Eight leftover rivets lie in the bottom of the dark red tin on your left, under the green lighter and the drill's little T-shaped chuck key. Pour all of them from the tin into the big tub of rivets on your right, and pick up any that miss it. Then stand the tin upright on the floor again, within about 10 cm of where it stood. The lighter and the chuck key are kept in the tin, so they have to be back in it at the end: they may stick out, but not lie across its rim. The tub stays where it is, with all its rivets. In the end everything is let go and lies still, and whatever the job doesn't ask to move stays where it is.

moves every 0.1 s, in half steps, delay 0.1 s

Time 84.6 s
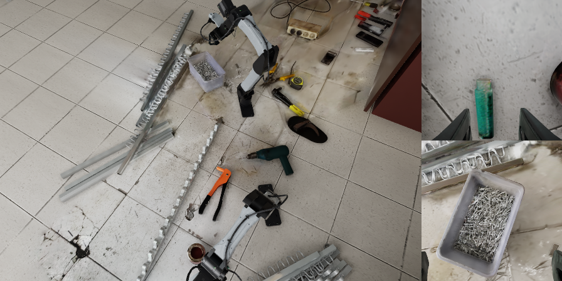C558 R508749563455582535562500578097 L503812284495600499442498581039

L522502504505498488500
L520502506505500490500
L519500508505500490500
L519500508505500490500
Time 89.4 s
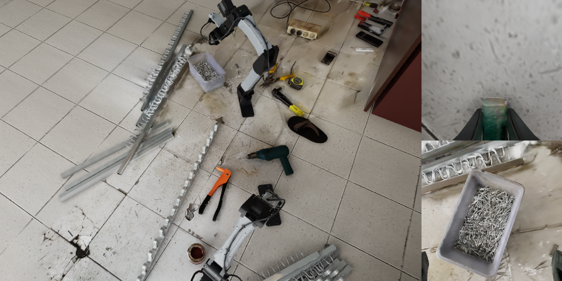C558 R508749563455582535562500578097 L507825284500600501441499581020

L498440500491500511505
L496414500486500519500
L494390499480500524500
L490384501475500534500
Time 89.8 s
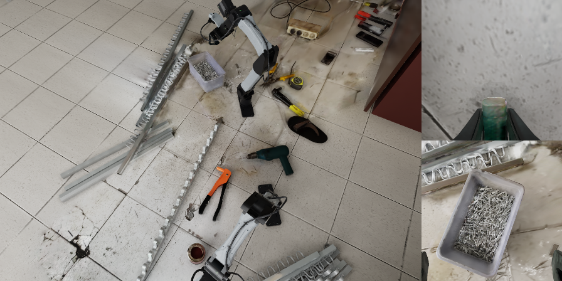C558 R508749563455582535562500578097 L507819283497600498441500581020

L486390503472500540500
L482398502470500543500
L474398496467500547500
L465398491463500551500
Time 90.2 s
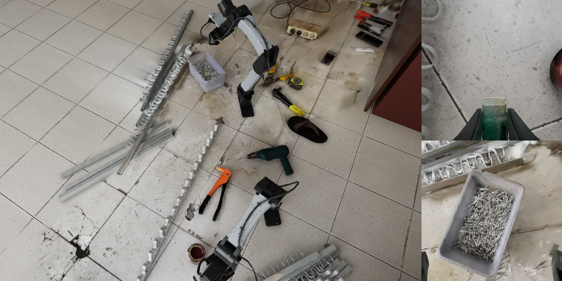C558 R508749563455582535562500578097 L507805286482598487441500581020

L459400490463500553500
L444410497463498553500
L430418501463498553500
L415436508467498547500
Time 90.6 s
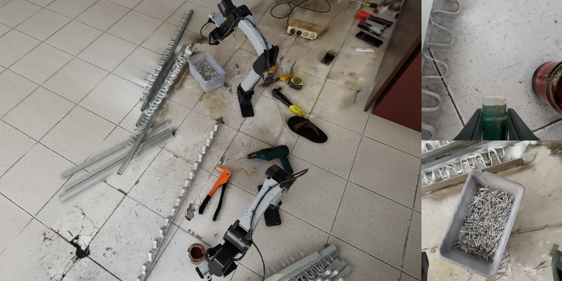C558 R508749563455582535562500578097 L504793288462588471440501580020

L402448515470500545500
L403458511472498542500
L417462506472496538500
L430458497475494534500
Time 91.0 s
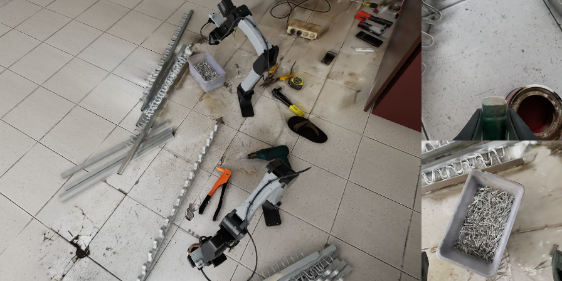C558 R508749563455582535562500578097 L492794293451581467443499582020

L449452487477492530500
L457450486479492528500
L461456490482494524500
L462462494484496523500
